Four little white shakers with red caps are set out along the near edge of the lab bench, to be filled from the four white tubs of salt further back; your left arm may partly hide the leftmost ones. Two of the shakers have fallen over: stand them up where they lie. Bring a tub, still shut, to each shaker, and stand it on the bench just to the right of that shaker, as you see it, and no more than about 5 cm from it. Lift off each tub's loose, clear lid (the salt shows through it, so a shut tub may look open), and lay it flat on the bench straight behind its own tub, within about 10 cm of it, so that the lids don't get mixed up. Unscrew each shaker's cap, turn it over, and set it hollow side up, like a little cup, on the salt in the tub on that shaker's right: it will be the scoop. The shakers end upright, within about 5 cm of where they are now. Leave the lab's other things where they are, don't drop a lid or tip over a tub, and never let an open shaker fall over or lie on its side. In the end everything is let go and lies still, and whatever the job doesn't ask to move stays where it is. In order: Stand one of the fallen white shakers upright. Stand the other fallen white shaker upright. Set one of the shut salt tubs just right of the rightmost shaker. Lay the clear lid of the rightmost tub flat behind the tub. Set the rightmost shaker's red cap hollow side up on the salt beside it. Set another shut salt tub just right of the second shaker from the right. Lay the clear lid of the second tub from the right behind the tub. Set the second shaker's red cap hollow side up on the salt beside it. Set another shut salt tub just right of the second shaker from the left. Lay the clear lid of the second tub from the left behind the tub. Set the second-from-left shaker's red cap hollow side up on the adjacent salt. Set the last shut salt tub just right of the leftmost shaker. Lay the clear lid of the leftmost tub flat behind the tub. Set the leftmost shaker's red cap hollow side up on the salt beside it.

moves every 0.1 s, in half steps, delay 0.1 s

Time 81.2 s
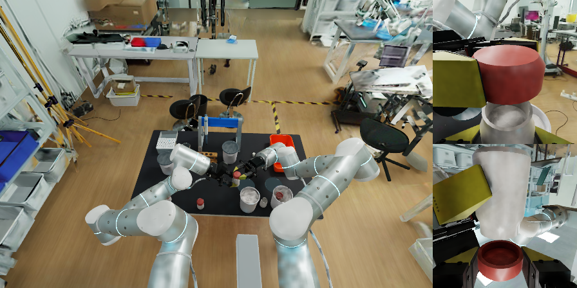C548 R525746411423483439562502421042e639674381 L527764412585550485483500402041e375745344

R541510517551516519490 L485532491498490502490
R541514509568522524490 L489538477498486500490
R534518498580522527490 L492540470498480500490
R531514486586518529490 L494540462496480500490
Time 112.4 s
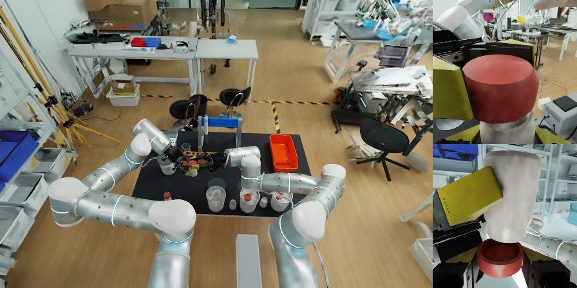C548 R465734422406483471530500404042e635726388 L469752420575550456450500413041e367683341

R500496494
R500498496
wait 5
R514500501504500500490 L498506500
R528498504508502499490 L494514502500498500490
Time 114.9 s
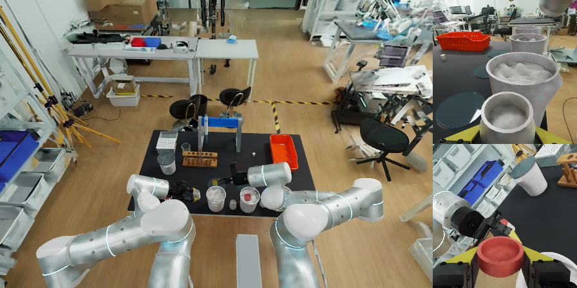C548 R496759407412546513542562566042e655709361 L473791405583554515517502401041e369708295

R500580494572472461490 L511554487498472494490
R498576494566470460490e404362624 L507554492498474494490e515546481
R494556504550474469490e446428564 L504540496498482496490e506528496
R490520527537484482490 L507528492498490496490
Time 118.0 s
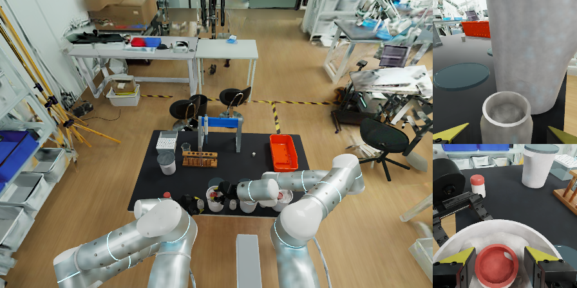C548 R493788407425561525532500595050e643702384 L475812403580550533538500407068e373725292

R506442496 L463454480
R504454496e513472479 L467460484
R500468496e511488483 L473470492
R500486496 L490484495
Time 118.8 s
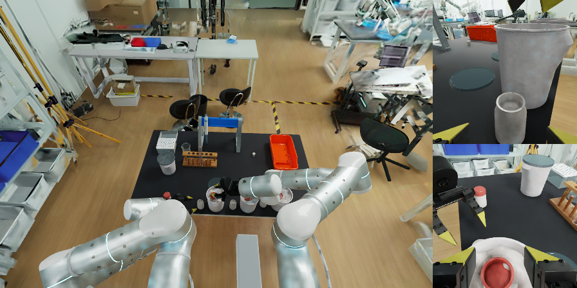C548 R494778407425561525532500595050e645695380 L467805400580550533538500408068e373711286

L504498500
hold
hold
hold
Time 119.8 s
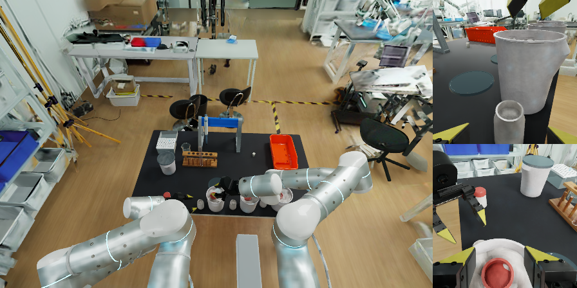C548 R495776407426562525532500595056e644692380 L467800400580551532537499407070e372706288

R471422552500500496513 L458402561503516514505e484388557
R459418573500500494500e479462515 L454400571503522516500e488386569
R449418585500500494500e475476524 L449410579505524520500
R444416592500500496500 L441418586505522520500
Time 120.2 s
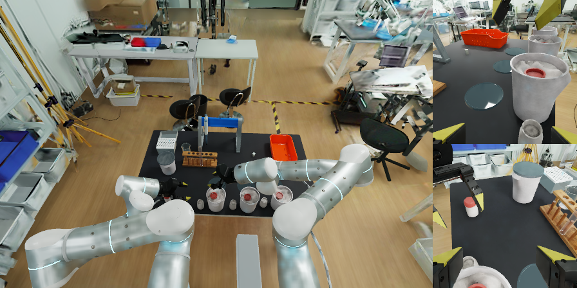C548 R490763418430567524533501594075e641683383 L458782410579557522526501403076e370686297

R436436596502502494500 L426444593505522520500
R428448597502502494500 L418466601505522520500
R414466596502500494500 L411486608503522518500
R406478598500500494500 L405496614503522518500
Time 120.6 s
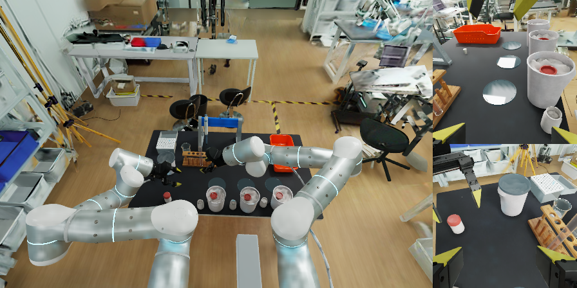C548 R478753436434571523534501594075e632680391 L446772426575566509509504400076e370674312

R400490595499500492500 L401500616503520518500
R400492597499502492500 L403500616501520518500
R401502588499502492500 L403498616501522516500
R405510582500502494500 L403498616501522516500e514508619
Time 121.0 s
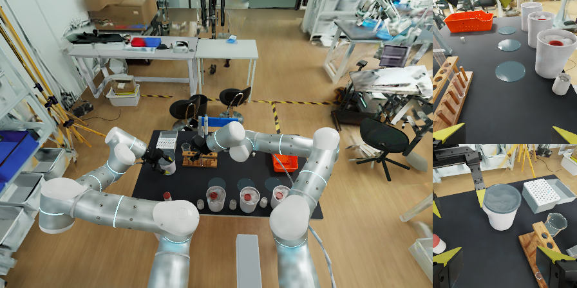C548 R461753454439576522535500594075e614681405 L429772445568573497491505401076e370670334

R413542556498502494500 L403506616501520516500e518518621
R424572535497502492500 L403510616503520514500
R435598512497500490500 L405522610501520514500
R440608504497502490500 L406530604499520514500
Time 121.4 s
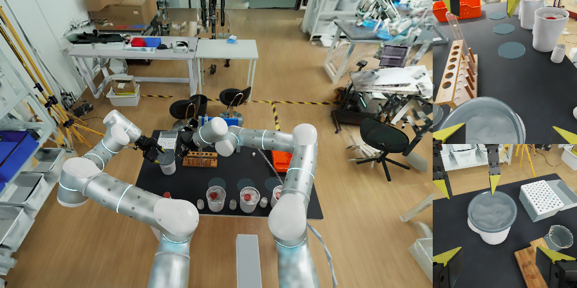C548 R446762463443579522536500593075e596685415 L412774464561578486473503404076e374673357

R454594499496502492500 L423528583499514512500
R464572498498500494500 L440522566499510510500
R482536503 L464512534500504506500
R494514502 L481506517
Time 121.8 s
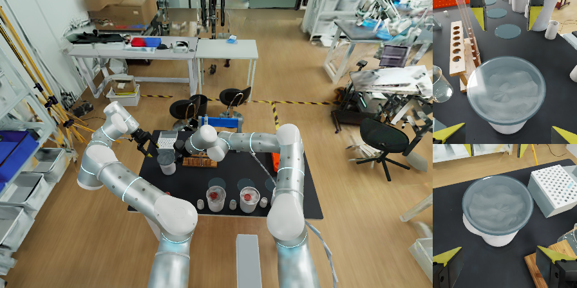C548 R438778463447582521537500593075e583689419 L400778478554581479463500407076e381679376

R498502504 L492502503
R498500504 L494500500
L496500500
L496500500
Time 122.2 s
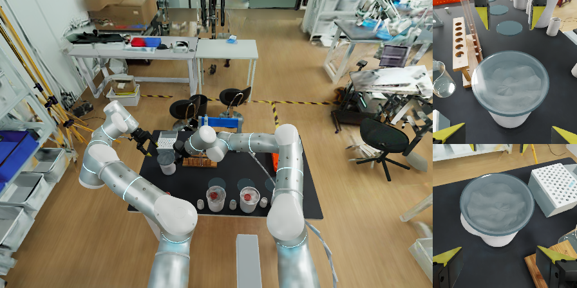C548 R437779464448583521537500593075e582689419 L398779479553582479463500407076e381679377

L496500500
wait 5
R498512500 L502512500
R494524502 L506522500
R490554503 L514548493
R484574505 L519566491
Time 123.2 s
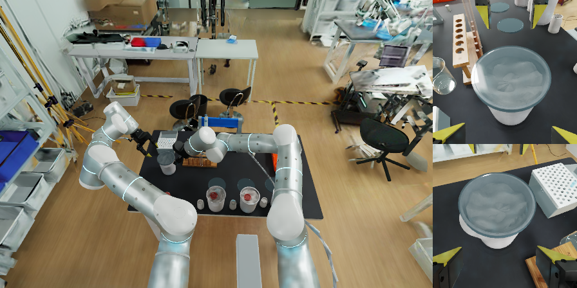C548 R436781464447582521538500593075e579690420 L398782479553582480464501407076e381681377

R482584505 L529572484
R478582505 L533568484
R474566508 L535556484
R472554508 L537546482
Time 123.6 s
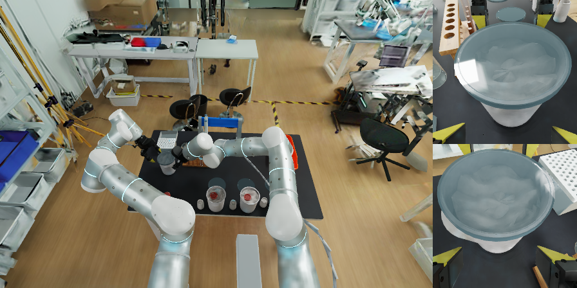C548 R432795466447582521537500593075e570695421 L402795478553582480464501407076e380687377

R474534508 L533528484
R480522507 L527518486
R486510507 L517510491
R490504507 L511504491
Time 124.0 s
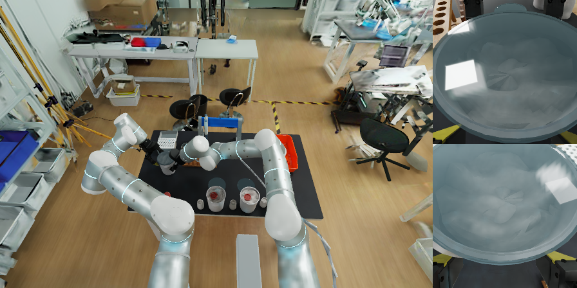C548 R427801467447582521537500593075e563698421 L407800476553582480463501407076e379689377

R492502504 L509502491
R492500503 L512500493
R494490502 L514492493
R494482502 L516484493
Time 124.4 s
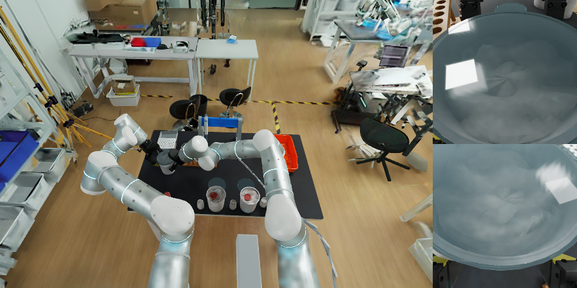C548 R426802468448583521537500593076e562699421 L407800475553583480464501407077e379689376

R494464502 L514470495
R494450504 L514458497
R492448506 L512462499
R492458506 L512474499
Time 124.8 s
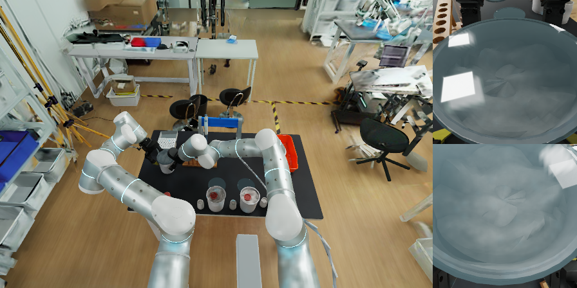C548 R426798467449583521537499593076e563698421 L408795475552583480464500407077e379685375

R494474504 L514488495
R494482502 L514494495
R494484502 L514498495
R494484504 L514498495
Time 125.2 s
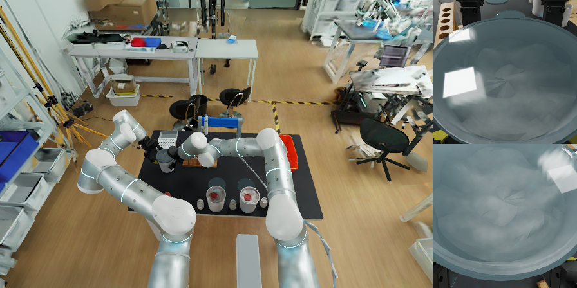C548 R426795467449583521537500593076e565697421 L408793475552583480464500407077e379684374

R494484504 L512498497
R492484504 L512498497
R492486504 L512498497
R492486504 L512498497
R492484504 L512498497
R492484504 L512498497
R492486504 L512498497
R492484504 L512498497
R492484504 L512498497
R504484496500498502500 L523498487
R515484485 L535496476498500498500
R540482463500496502500 L559496450498498498500
R559482444500494504500 L578496431498496498500
R574482427498492504500 L593494414500496496500
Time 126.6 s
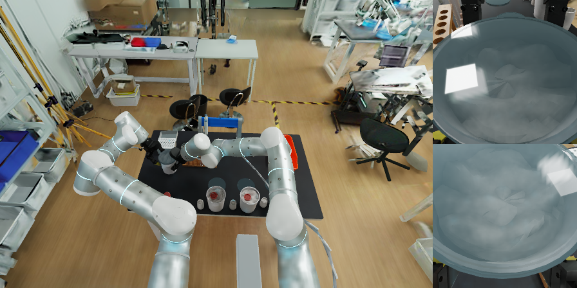C548 R432794463448583520535499594076e571694421 L413792470552583482467500406078e377681369

R579486419498490502500 L598492406500496496500
R575486413498488502500 L596492398498494496500
R570488409498488502500 L591494394498494496500
R560490402500488502500 L583496387500492496500e478492413
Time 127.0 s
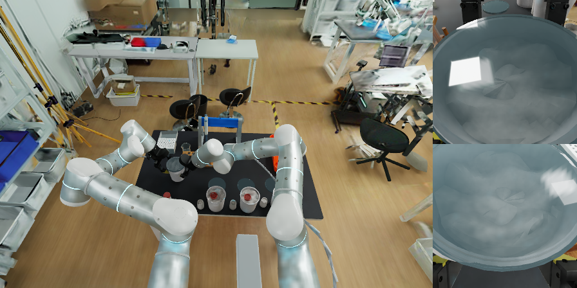C548 R448794448447583516528499596076e585688418 L428792454553583485474500403078e373676355

R552490397498486502500 L574498379500492496500e480494405
R531488392498484502500 L554496374498490494500
R517488389498484502500 L540494373498488494500
R498494400498484502500 L521504384498488496500
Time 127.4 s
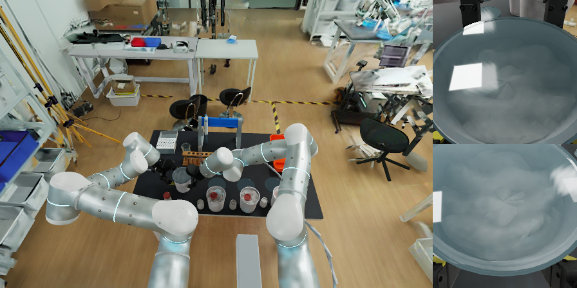C548 R458794429446583511519499598077e594684415 L438792433555583490482500402078e369674338

R486500413498486504500 L510512399498488496500
R482510443500492504500 L506520433498492498500
R484516465500494502500 L507526457
R487514487 L511522481e493522490
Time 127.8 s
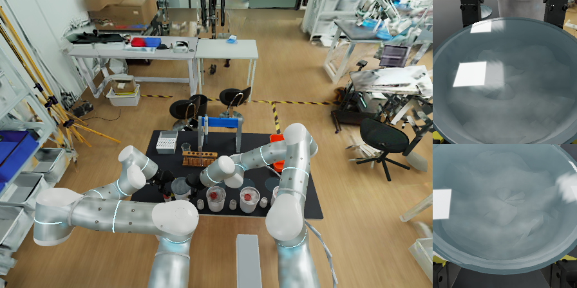C548 R458797415445583507512500599077e593684415 L438795417555583494490500401078e369673323

R490510495 L511518489e494522498
R494504498 L508512496
R496500498 L504510496
R504496498 L498506498
